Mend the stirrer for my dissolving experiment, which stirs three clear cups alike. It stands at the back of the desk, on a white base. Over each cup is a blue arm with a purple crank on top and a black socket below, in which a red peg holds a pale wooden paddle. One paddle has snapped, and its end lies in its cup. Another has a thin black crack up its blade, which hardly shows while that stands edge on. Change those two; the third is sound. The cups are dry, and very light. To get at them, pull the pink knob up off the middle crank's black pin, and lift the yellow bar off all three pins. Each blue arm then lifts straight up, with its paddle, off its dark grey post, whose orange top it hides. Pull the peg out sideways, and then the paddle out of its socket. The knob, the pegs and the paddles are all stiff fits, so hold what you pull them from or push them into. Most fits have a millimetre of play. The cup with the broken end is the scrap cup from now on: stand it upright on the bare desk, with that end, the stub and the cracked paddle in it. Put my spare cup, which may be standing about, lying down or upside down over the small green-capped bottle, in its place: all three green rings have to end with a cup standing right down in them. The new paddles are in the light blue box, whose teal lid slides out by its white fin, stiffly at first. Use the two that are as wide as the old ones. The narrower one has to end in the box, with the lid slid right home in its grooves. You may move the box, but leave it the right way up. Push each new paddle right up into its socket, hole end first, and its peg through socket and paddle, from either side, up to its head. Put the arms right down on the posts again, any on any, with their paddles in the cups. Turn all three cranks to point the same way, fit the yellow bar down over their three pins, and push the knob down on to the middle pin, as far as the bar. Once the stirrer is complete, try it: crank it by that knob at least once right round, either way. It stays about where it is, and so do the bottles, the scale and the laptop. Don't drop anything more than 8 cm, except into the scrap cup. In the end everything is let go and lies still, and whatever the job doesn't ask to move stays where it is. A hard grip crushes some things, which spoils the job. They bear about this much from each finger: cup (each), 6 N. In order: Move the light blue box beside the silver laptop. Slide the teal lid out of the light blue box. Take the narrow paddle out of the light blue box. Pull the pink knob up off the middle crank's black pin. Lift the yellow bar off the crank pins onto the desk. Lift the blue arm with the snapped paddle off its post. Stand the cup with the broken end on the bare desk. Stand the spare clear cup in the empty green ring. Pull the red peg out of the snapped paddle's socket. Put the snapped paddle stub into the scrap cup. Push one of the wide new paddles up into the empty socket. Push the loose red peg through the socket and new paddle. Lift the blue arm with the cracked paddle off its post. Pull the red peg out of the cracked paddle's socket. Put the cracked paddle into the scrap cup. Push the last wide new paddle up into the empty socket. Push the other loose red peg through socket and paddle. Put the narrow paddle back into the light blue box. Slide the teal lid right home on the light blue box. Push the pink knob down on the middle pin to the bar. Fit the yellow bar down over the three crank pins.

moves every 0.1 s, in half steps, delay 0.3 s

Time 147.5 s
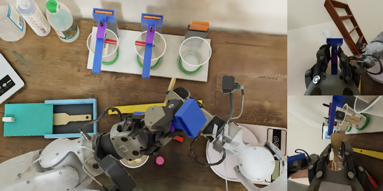C581 R518716286427508567523597513030e602681181 L516663265585457531552556436019e389680215

R527478510494516534490
R525472512496516534490
R525470512496514536490
R525466512496514536490
R525464512498514536490
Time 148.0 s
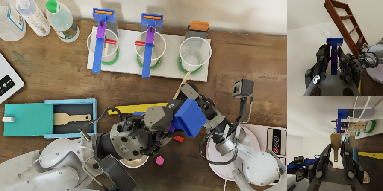C581 R524709289438490578492599506030e598685176 L516663265585457531552556436019e389680215

R523458511500512536490e471518484
R521456513502512536490e467520486
R523448515504514538490
R521444513504512536490
R512464507503506520490
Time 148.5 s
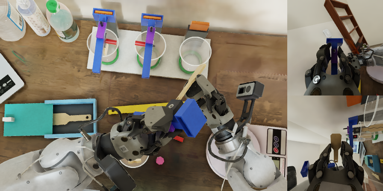C581 R531699293454473584460591508030e593688174 L516663265585457531552556436019e389680215

R508466502503504516490
R510462503505506520490
R506460500505506520490
R496476492501502512490
R491486485
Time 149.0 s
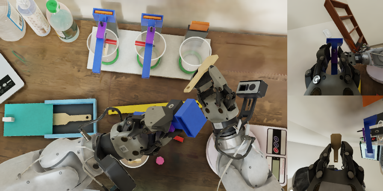C581 R534687295468461586441580514030e588690173 L516663265585457531552556436019e389680215

R491492485
R493492488
R493494488e491502485
R493496488e489502487
R495496490
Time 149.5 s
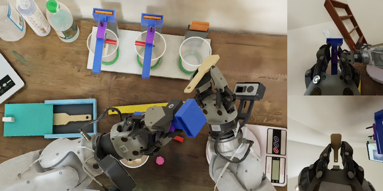C581 R532683293471458586437576515030e586691171 L516663265585457531552556436019e389680215

R494496492502502502490
R496496492
R496500496
hold
hold
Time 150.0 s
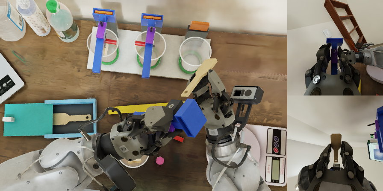C581 R531682291472458586437576516030e585691169 L516663265585457531552556436019e389680215

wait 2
R498502496
R494502492498502500490
R492502492
R492502492498500502490
R494500492
R492496492
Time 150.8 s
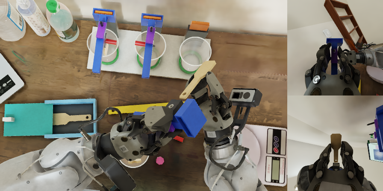C581 R530682290472458587437576516030e584691168 L516663265585457531552556436019e389680215

R492496492
R494498494
R494498494
R494496492
R493494490
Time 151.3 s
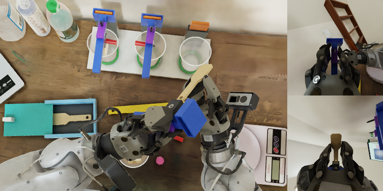C581 R528682288472459587437576516030e584691166 L516663265585457531552556436019e389680215

R494496494
R494498494
R494496492
R493496490
R494498494
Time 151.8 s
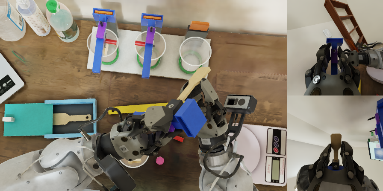C581 R527681286473459587437576516030e584691165 L516663265585457531552556436019e389680215

R492496492
R489494489
R487492487
R490494491
R490494491
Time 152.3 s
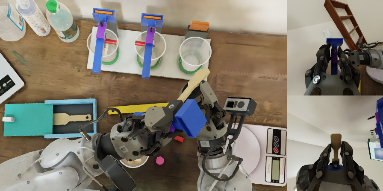C581 R526680285473459587437576516030e583691164 L516663265585457531552556436019e389680215

R491494489
R489494489
R490494491
R490494491
R489494489
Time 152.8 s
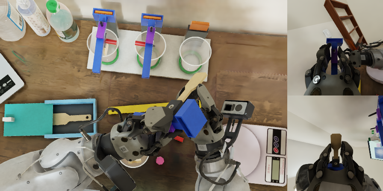C581 R525680283473459587437576516030e583690162 L516663265585457531552556436019e389680215

R489494489
R490494491
R490494493
R490494493
R490496493
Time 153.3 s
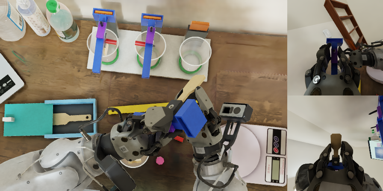C581 R524679282474459588437576516030e583690162 L516663265585457531552556435019e389680215

R490496493
R490496493
R490496493
R490494493
R490494493
R494498500
R498500504
R498500502502498500521
R498498500500500500521
R500498500500500500515
hold
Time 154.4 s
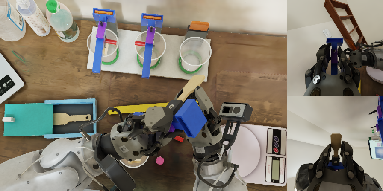C581 R524679282473459587436576516035e583690161 L516663265585458531552556436019e389680215

R508514474
R517528449498500498500
R512528459
R508526474495498486474
R505528480492498473474e514476471
